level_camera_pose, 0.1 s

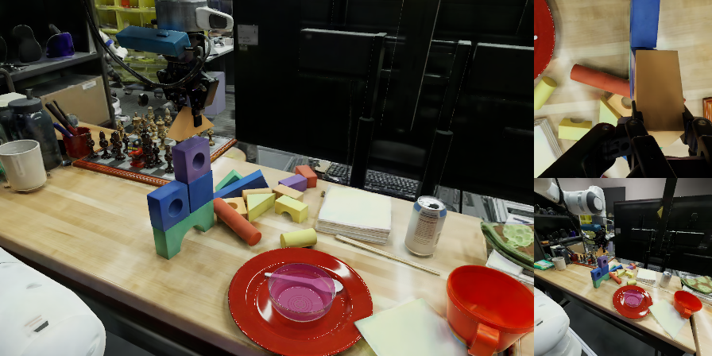R -147 250 698, 0 100 -1, -84 1 54, 34. Camera 522, 1 48 88, 100 -2 0
R463562424500600499416501554034

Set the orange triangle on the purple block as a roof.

R463565425501600500416501554000
